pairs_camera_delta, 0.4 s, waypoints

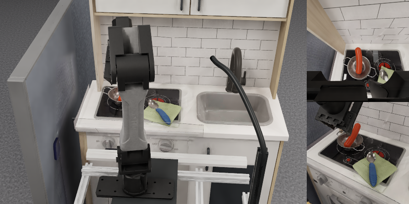R -100 -59 1403, -8 24 97, 99 10 6, 60. Camera 914, 0 -83 -56

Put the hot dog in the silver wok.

position x=-1 y=-3 z=-2 rotation rx=+0.2 ry=-0.5 rz=+0.6 grip=+1
